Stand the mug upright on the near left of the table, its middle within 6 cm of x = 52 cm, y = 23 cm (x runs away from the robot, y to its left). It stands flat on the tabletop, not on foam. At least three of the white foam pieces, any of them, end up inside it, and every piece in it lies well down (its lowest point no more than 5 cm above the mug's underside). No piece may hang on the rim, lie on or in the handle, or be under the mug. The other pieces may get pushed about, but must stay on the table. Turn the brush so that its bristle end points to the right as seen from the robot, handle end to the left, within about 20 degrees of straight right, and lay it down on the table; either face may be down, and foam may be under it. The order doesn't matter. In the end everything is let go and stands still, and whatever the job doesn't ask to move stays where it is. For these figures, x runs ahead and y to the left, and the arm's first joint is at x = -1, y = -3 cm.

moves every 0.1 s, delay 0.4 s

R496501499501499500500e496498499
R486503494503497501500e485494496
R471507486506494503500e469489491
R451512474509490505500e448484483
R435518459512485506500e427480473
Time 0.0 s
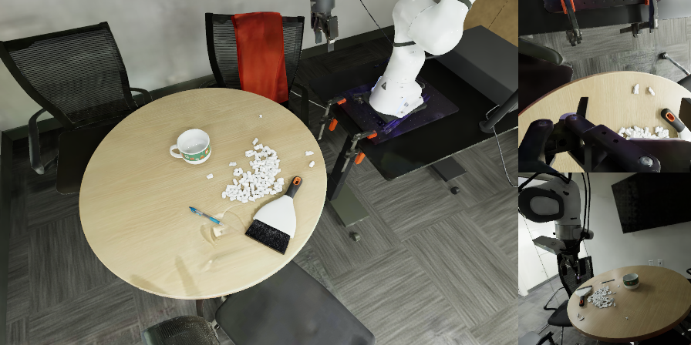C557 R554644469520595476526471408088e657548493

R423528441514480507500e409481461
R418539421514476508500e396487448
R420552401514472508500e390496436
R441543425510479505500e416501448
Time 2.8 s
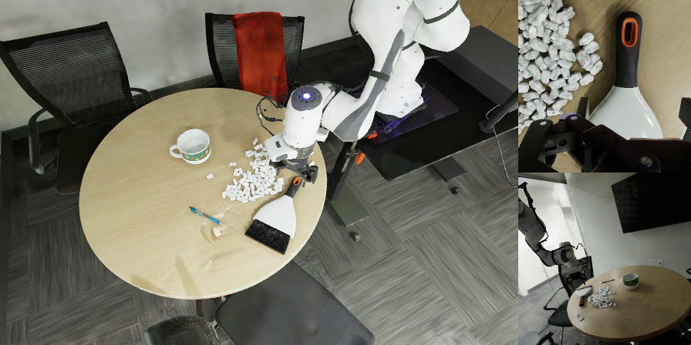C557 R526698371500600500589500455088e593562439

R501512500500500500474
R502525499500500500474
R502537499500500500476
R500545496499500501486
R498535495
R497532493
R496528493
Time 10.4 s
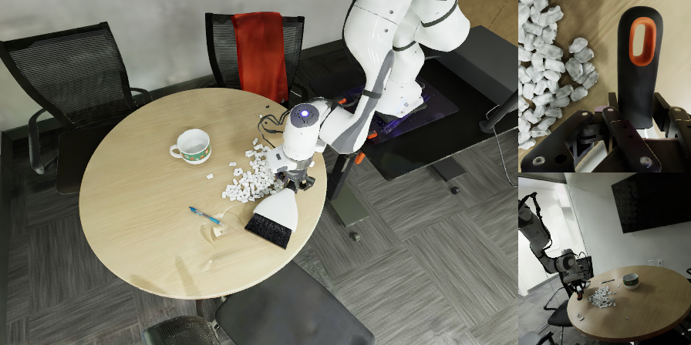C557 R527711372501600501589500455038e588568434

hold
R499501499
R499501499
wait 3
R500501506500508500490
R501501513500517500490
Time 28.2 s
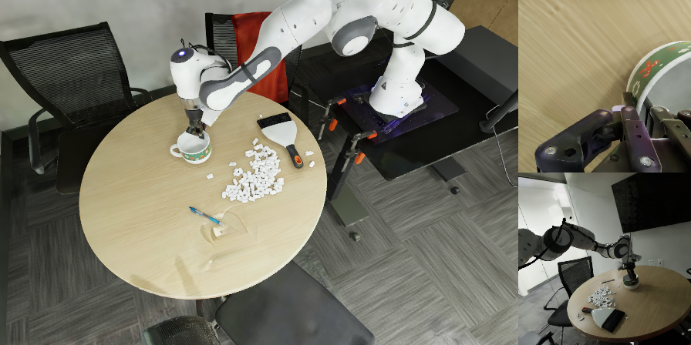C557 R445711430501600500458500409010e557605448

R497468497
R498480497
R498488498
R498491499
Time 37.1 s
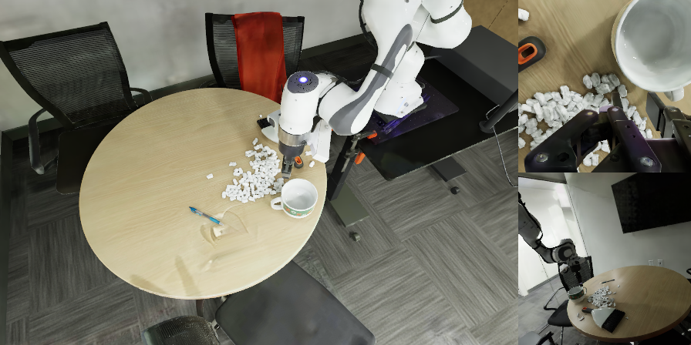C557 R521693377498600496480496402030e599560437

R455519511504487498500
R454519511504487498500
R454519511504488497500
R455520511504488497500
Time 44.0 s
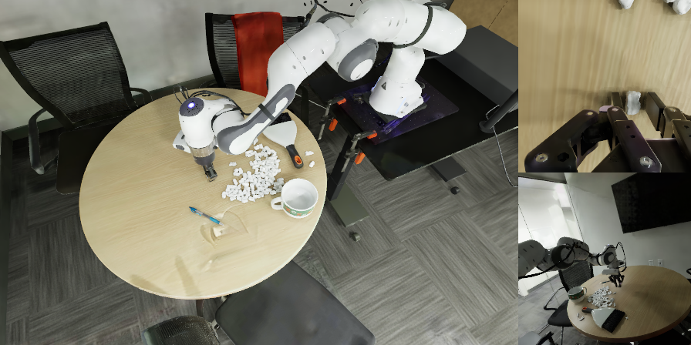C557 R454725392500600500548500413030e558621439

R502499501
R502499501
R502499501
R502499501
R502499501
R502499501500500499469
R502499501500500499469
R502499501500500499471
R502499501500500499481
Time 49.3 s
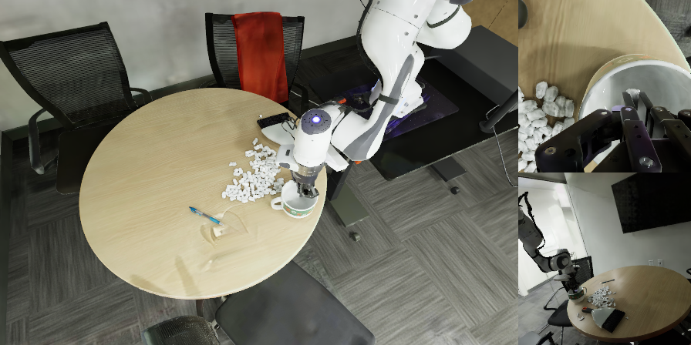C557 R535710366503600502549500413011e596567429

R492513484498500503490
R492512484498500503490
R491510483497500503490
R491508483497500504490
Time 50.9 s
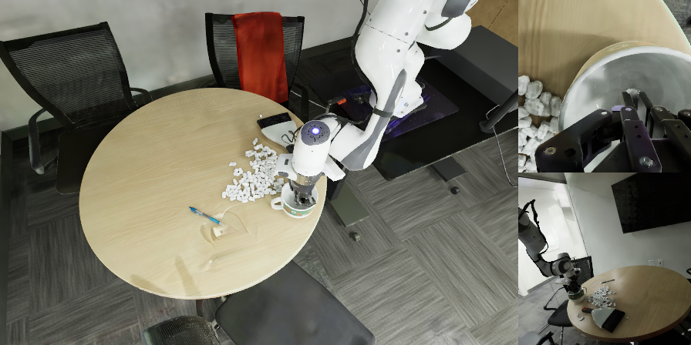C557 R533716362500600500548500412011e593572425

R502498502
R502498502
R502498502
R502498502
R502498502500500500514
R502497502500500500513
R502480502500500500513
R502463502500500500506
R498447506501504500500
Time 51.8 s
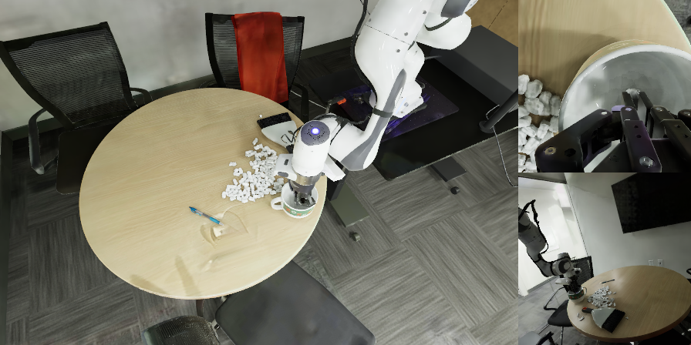C557 R533716362500600500548500412011e593572426

R496436511502509499500
R485449522502511499500
R476465530502512499500
R472483534502511499500
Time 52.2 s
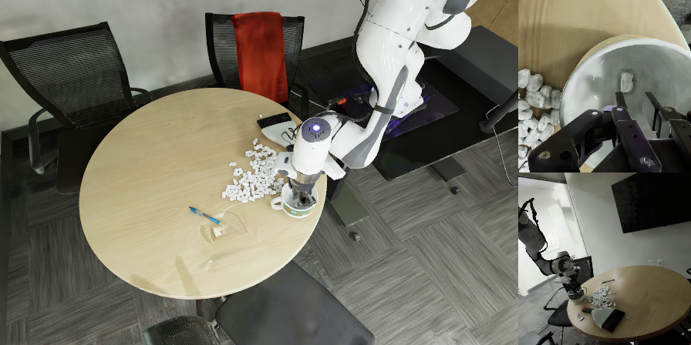C557 R532712361500600499548499412024e594570427

R468497535502511498500
R467503534501511498500
R466505531501512498500
R465507529501512498500
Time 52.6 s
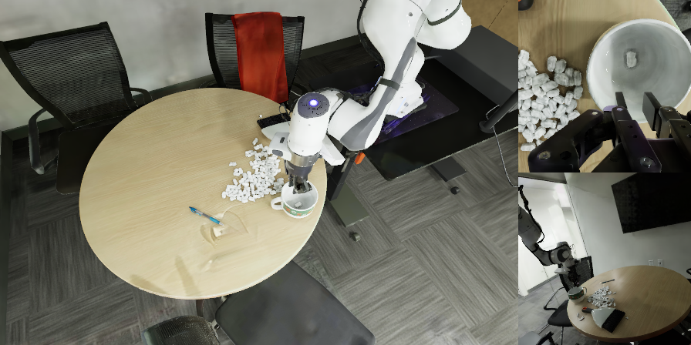C557 R526696365499600499539499408024e597563434

R463510526500512497500
R462512523500512497500
R460514522500512497500
R459516522500511498500
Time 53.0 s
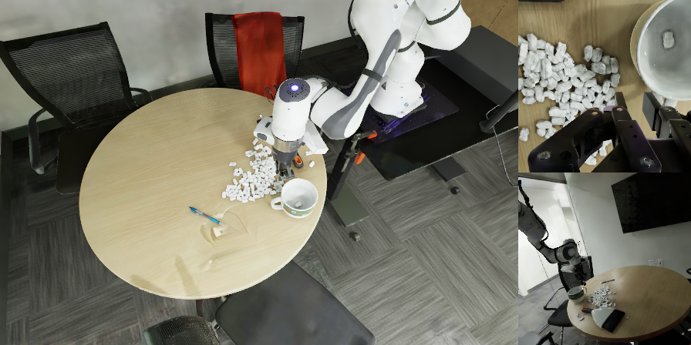C557 R516695376498600500529501404024e594563437

R459517521500511498500
R459517521500511497500
R458517521500512497500
R458517521500512497500
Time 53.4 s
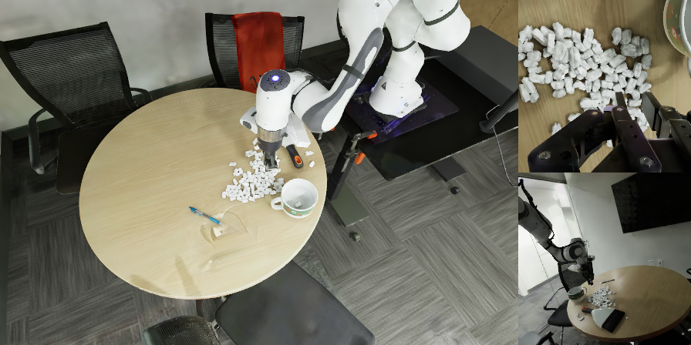C557 R504697386498600500516500401024e589565438

R457517521500512498500
R458517520500511498500
R461517518500510498500
R468515512500508498500
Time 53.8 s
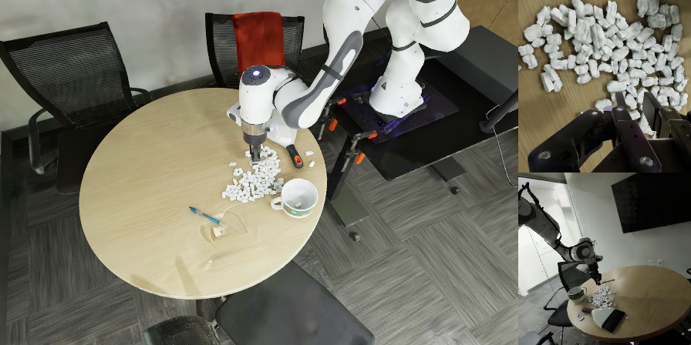C557 R494700394498600500506500400024e584569438

R473513509500507498500
R477512506499506498500
R479511505499505497500
R482510504499504497500
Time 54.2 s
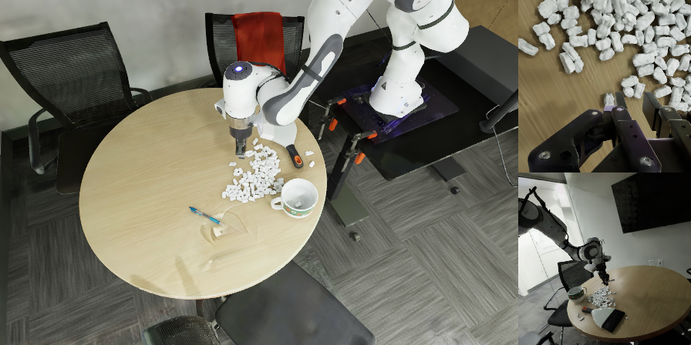C557 R482703403498600501494500400024e578574439

R484509503500504498500
R486509501500503498500
R488509500500503498500
R488508500499503498500
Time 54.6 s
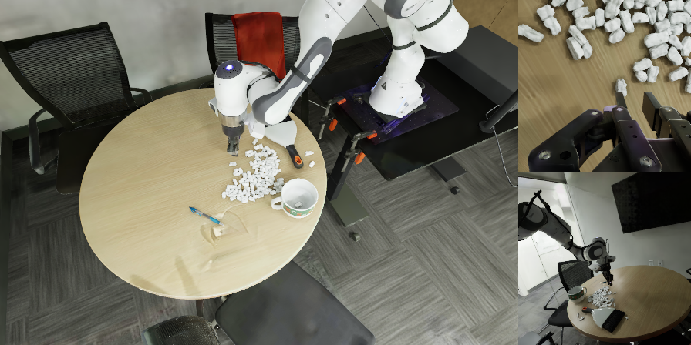C557 R477705406498600500489500401024e575577439

R488508501499503498500
R489508501499502498500
R492507499500502497500
R494507497
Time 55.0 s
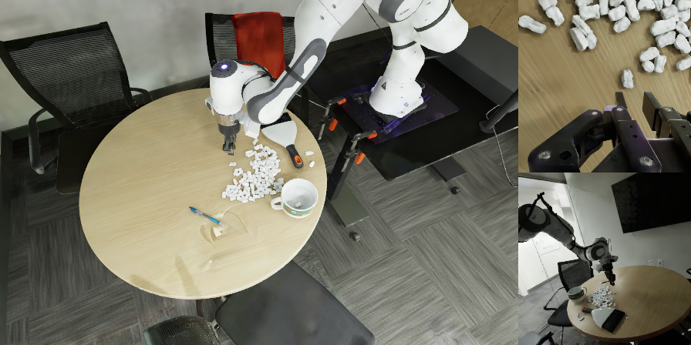C557 R475705408498600501487501401024e573579440

R496506496
R496506496
R496506496
R497506496
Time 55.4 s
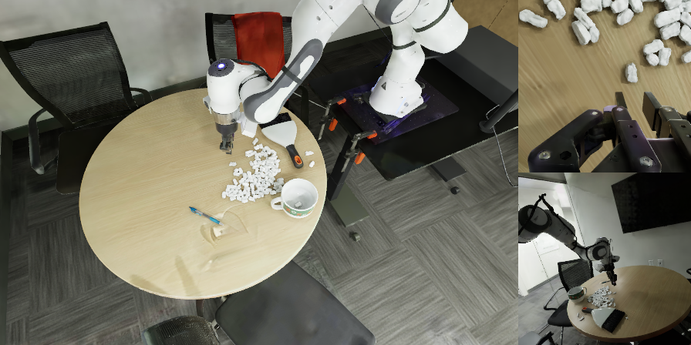C557 R473706409498600501485500401024e572580440

R496505497
R497504497
R498502498
hold
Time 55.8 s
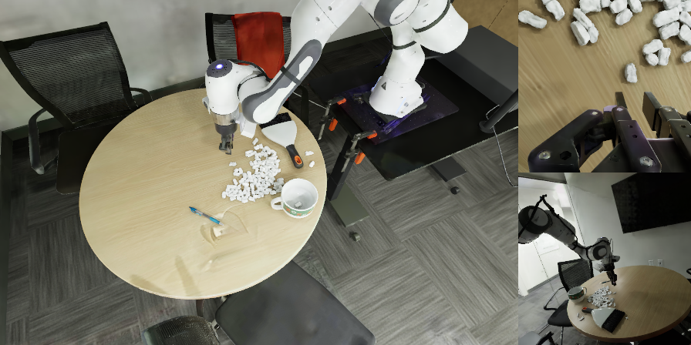C557 R472706409500600501484501401024e571581440

hold
R502499500
R502499501
R502499501
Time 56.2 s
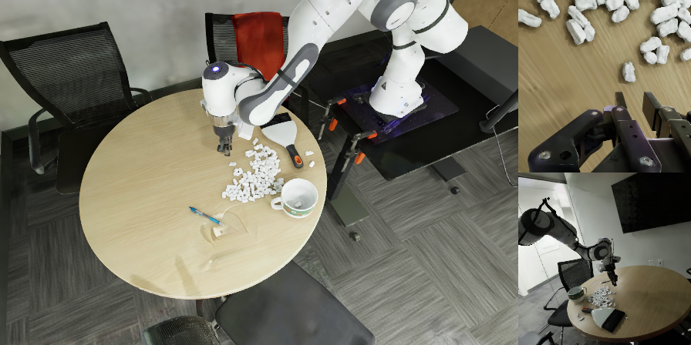C557 R471708408501600501483501401024e570583439

R502499502
R502499501
R502499501
R502499501
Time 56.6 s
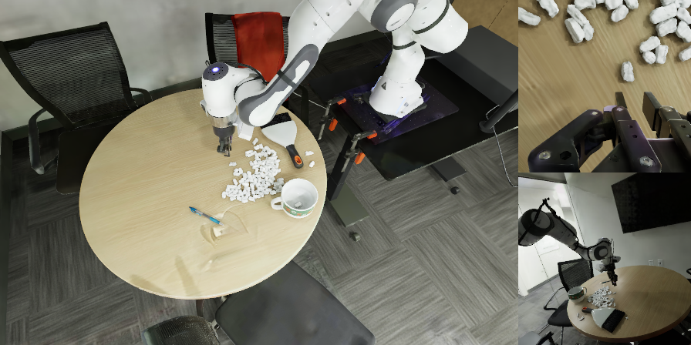C557 R471708408501600501484501401024e570584439

R502499501
R506511498499492500500
R510522496499485500500
R509522496499486501500
R505526495499488502500
R500526496499491502500
R497526496499492503500
R495523497499493503500
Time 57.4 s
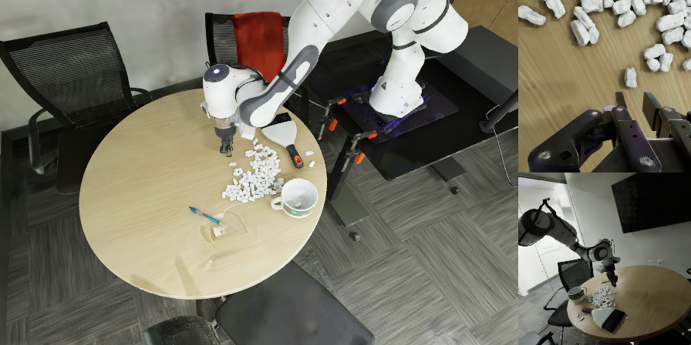C557 R473710408502600501492501400024e570584438

R494520497498496503500
R493517497498498503500
R492514497498499503500
R492513497498499503500
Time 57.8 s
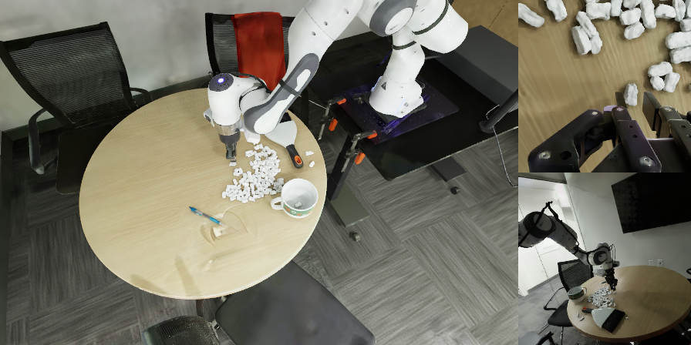C557 R476716407503600502502502400024e570586437

R492514496498499503500
R492514496498499502500
R491512496
R490509496498500503500
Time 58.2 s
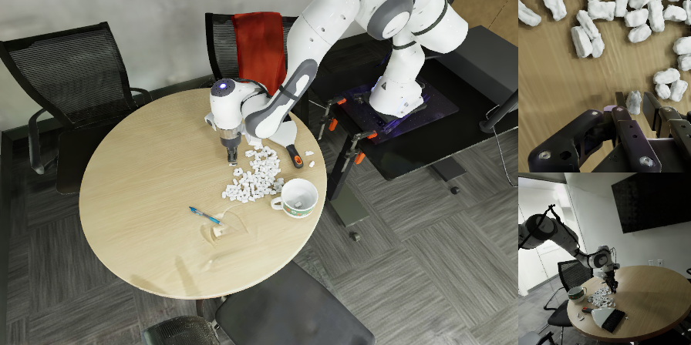C557 R476721408502600502504502400024e569588437

R489506495498500503500
R489505495498500503500
R490505494498500503500
R490505494498500503500
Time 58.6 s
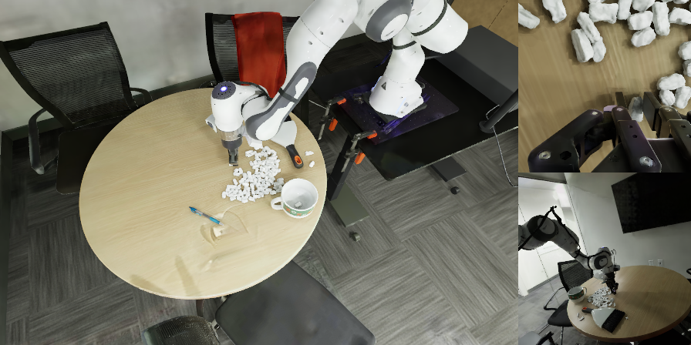C557 R477723408503600502505502400024e568589437

R491505496
R494504498
R496502500
hold
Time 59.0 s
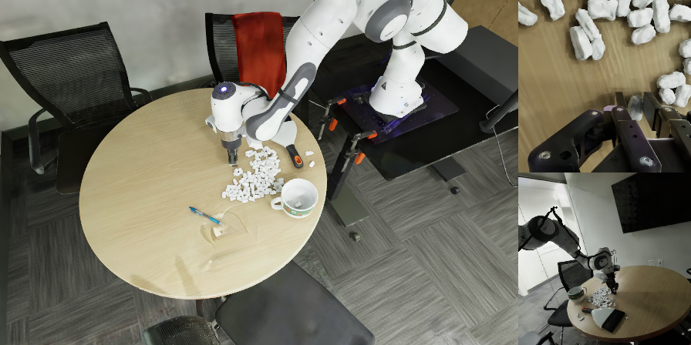C557 R476723407502600501505501400024e568590437

hold
hold
hold
hold
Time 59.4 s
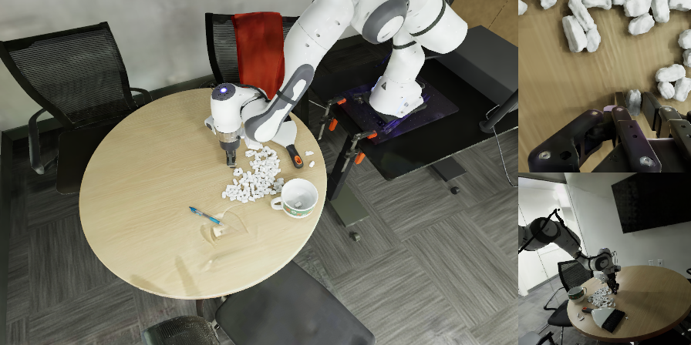C557 R474725407500600499504499400024e567591438

hold
hold
hold
hold
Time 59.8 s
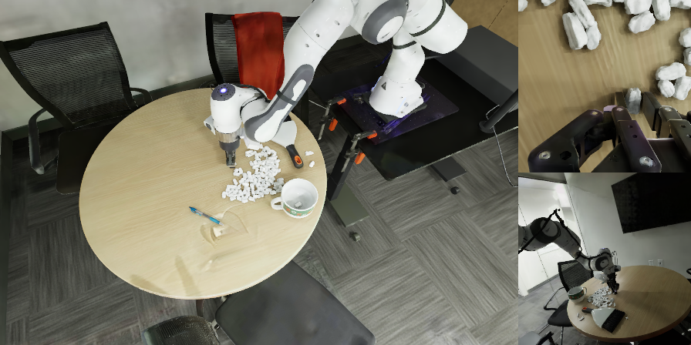C557 R474725406500600500505500400024e566591438

hold
R502499501500500500476
R502499501500500500476
R502499501500500500478
R502499501500500500487
R502499501500500500487
R502499501500500500487
hold
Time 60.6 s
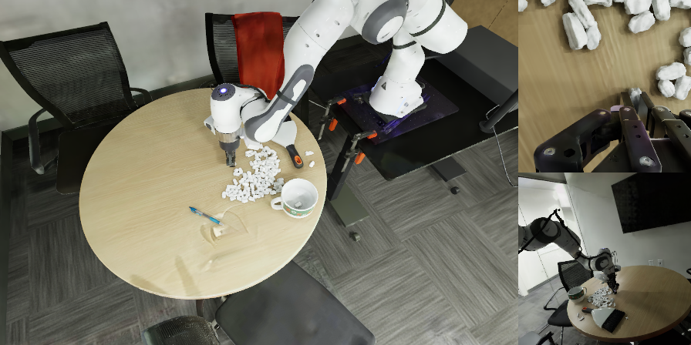C557 R474725406500600500505500400013e566591438

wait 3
R503483498
R504466496
R514461488
R526461482
R536466479
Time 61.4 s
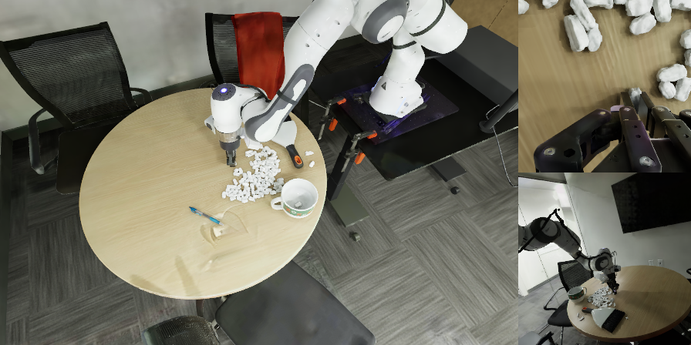C557 R474724407500600500505500400013e567590438

R542473477502500497490
R543477478502500498490
R542479479502501498490
R541480480
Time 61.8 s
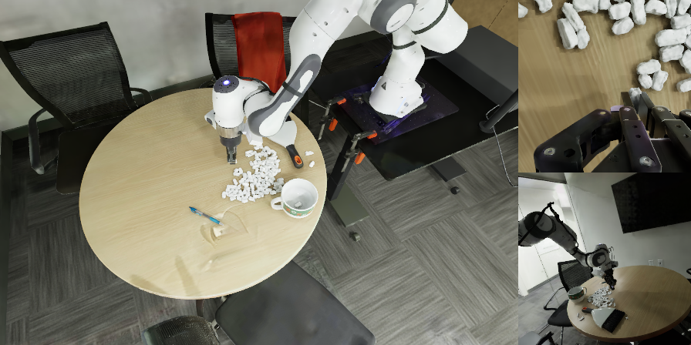C557 R476715403498600498505498400012e571584438

R539479480
R537479480
R536479480
R536479479
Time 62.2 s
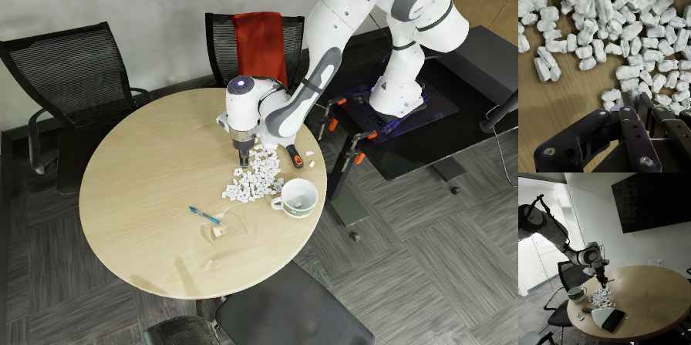C557 R489709394500600499505499400012e578576436

R535480479
R535481478
R536483477
R535484477
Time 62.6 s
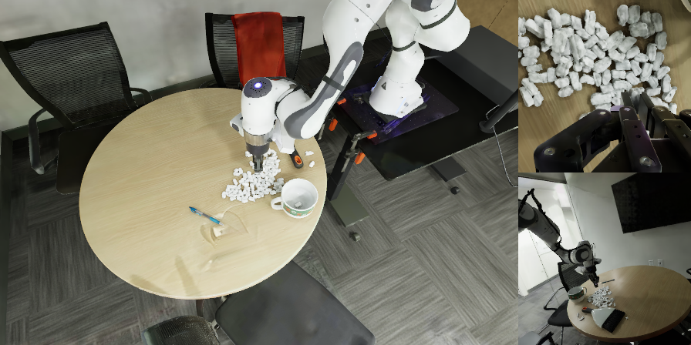C557 R502703385500600499505499400012e585570435

R535488476
R535490476
R535493476
R534500475
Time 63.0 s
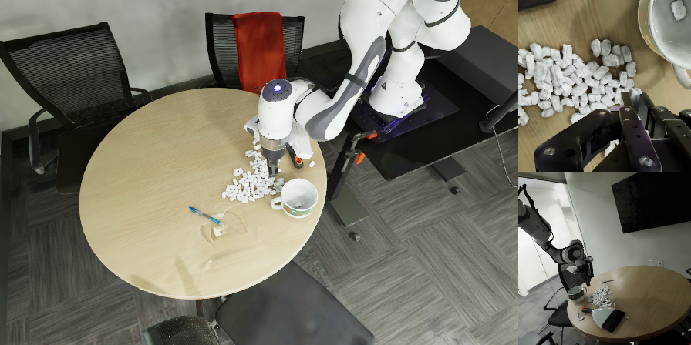C557 R512699378501600499505499400012e591566434

R533506474
R530511475
R519521482
R508528489
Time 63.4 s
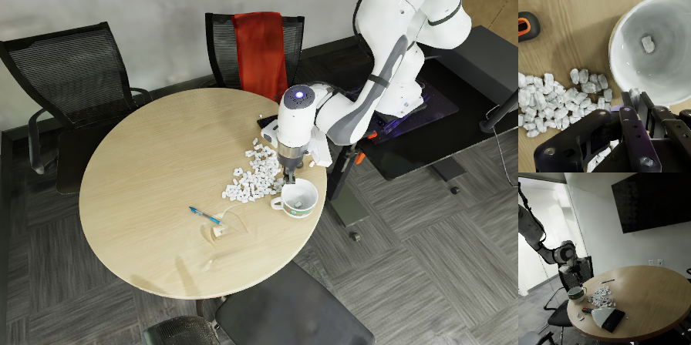C557 R524697370501600500505500400012e597563433

R499533494
R494534495
R494529494
R494524492
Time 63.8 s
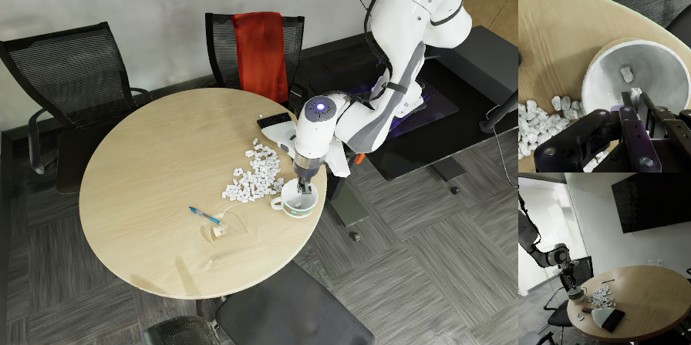C557 R535700364501600500505500400012e600563430

R493520491
R493517491
R492515491
R492513490
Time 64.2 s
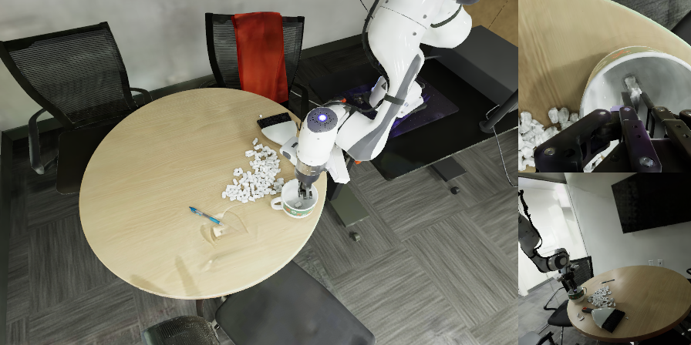C557 R535708365500600501506501400012e599566428

R492513490
R491514490
R491514489
R491512489
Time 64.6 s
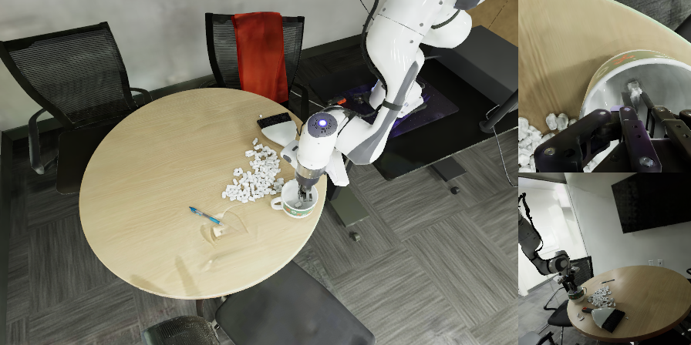C557 R536711365499600501506502400012e598568426

R491509489
R491507489
R491506489
R492506491
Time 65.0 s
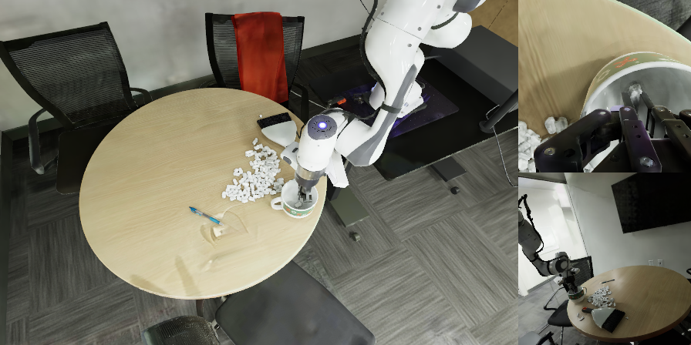C557 R536713365499600502506502400012e598569425

R494505494
R497503497
hold
R501498500
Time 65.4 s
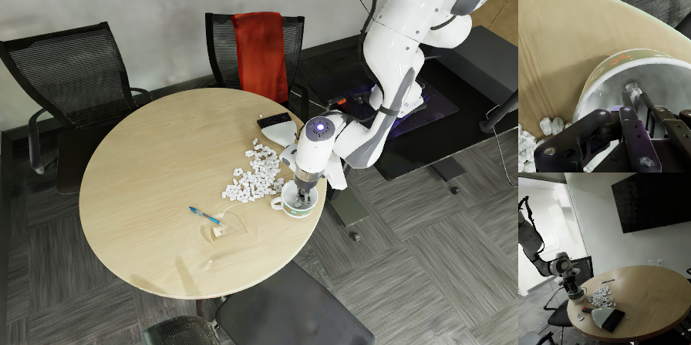C557 R535714364499600500504500400012e597570425

R502497501
R502497502
R503498503
R503498503
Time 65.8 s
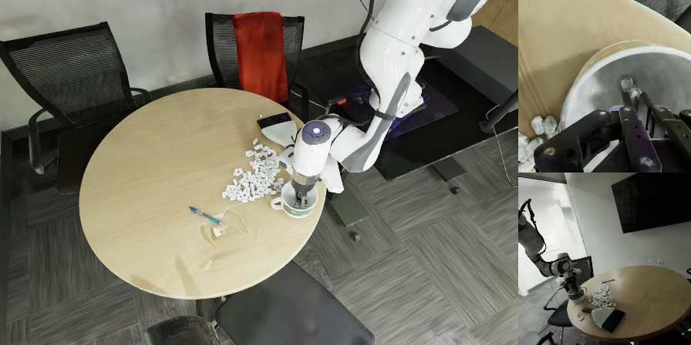C557 R533716362500600500504500400012e595572423

R503498503
R503498503
R502498502
R502497502
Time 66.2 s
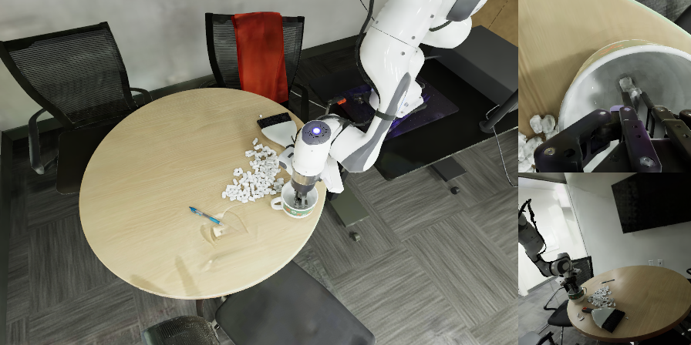C557 R533716362500600500504500400012e595572423

R502497502
R501497501
R501498502
R501499502
R501500502
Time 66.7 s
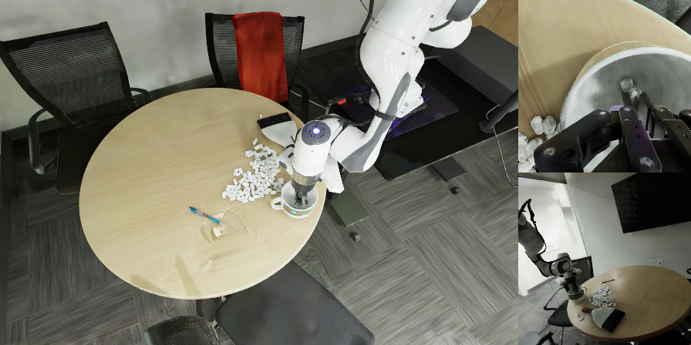C557 R533716362500600500504500400012e595572423

hold
hold
hold
hold
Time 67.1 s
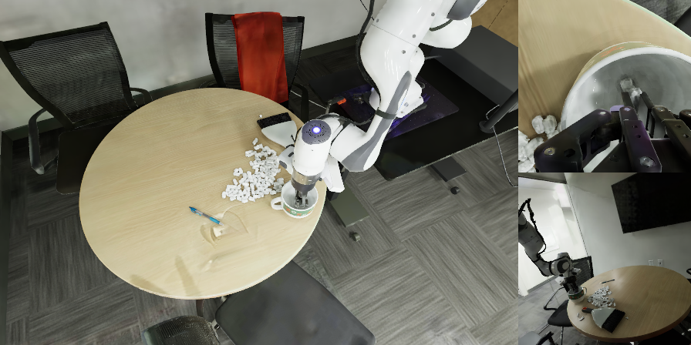C557 R533715362500600500504500400012e596572424

hold
R499500499500500500514
R499499499500500500513
R499482499500500500513
R499466500500500500505
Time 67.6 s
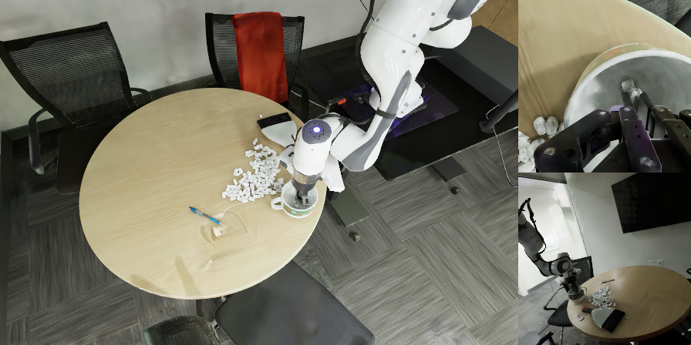C557 R534715363500600500504500400012e596572424

R497449505500494500500
R495438511501488500500
R489450526501484501500
R483467538502483501500
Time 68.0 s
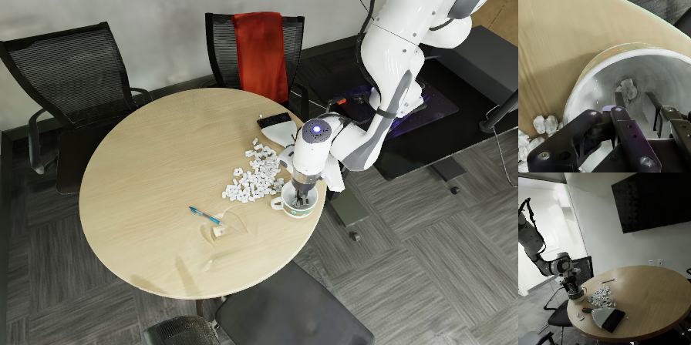C557 R533713362500600500504500400025e597570425

R480484546502484501500
R477496549502484501500
R476502548502484501500
R476503544502484501500
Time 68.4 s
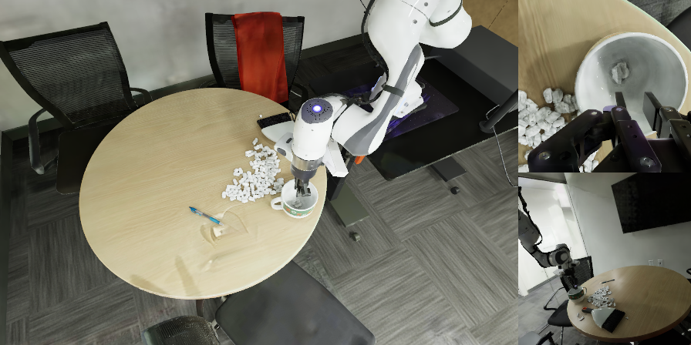C557 R530697365501600498517498401025e599563432

R475505542501484502500
R474505541501484502500
R474506539500484502500
R473508539500484503500
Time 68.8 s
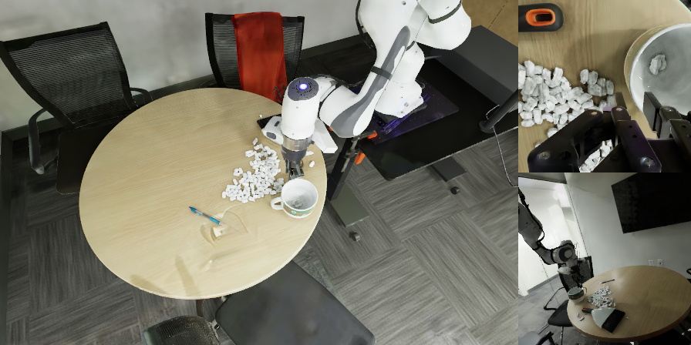C557 R524696378502600499529499404025e597560438

R473509538500484503500
R473510537500484503500
R473511537500484503500
R471512537500484503500
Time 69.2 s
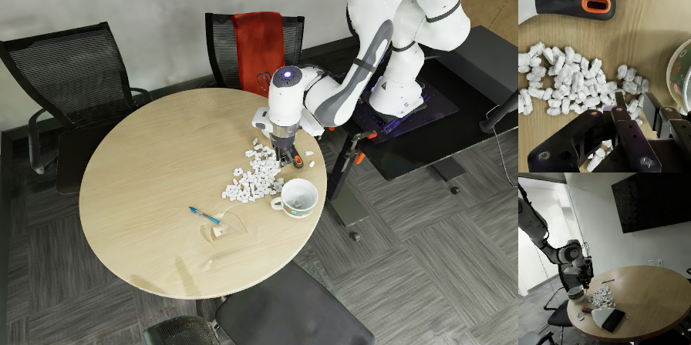C557 R517697391503600500543499410025e594559442

R471514536500484503500
R469515536500484503500
R468517536500483503500
R468518535500484503500
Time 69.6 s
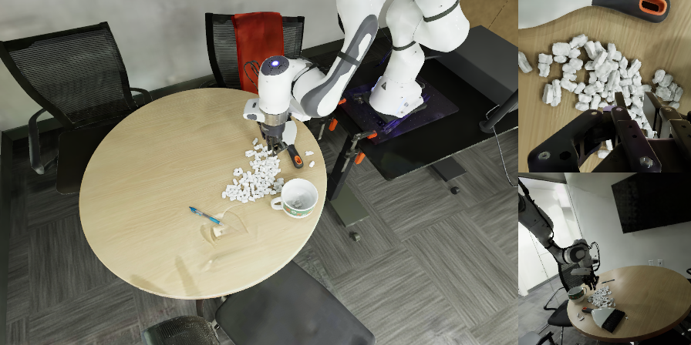C557 R511699403503600500556499417025e591560446

R474515523500488503500
R474514519501489503500
R475513515501490503500
R474512514501490503500
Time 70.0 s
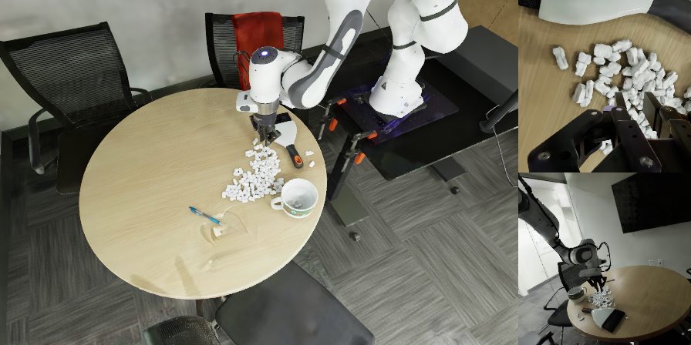C557 R505701416503600500568498427025e587560450

R476512512501492503500
R477511511501493503500
R478511508500494503500
R479511506500495503500
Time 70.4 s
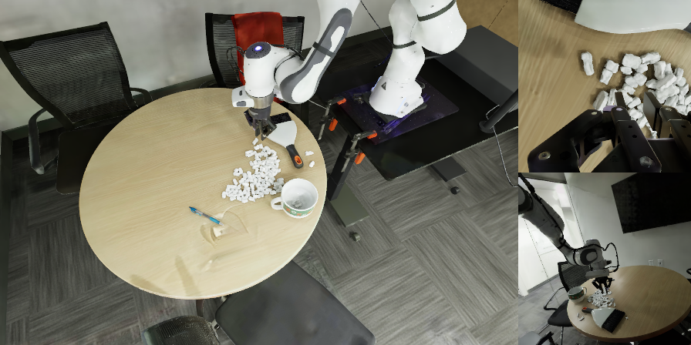C557 R501703424503600500575498434025e584561453

R480510506500495503500
R480510505501496503500
R480510505501496503500
R480510505501496503500
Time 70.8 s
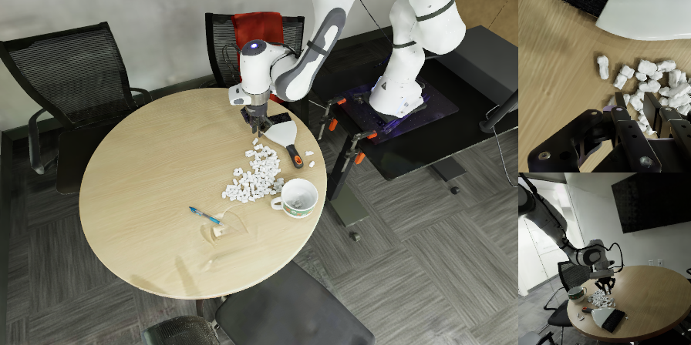C557 R498704428503600499579497439025e582562454

R482510503501496503500
R483509501501497503500
R485509499501498503500
R486508498501498503500
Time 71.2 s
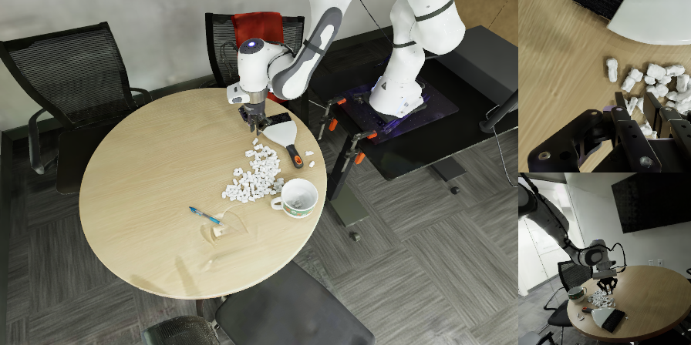C557 R496705430503600499581497441025e581563455

R486508498501498503500
R486508498501499503500
R488507499
R491506499
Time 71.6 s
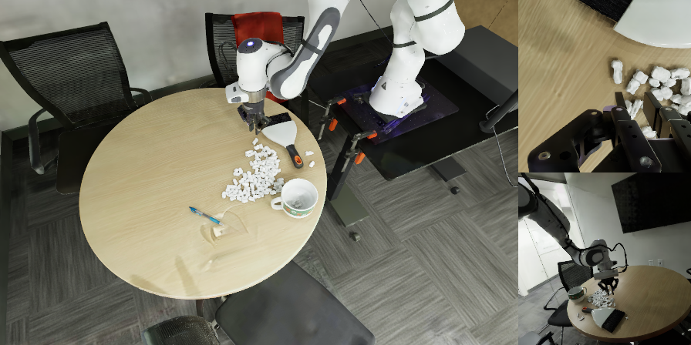C557 R495705431503600499582497443025e580564455

R495503499
R498500499
hold
R501498500
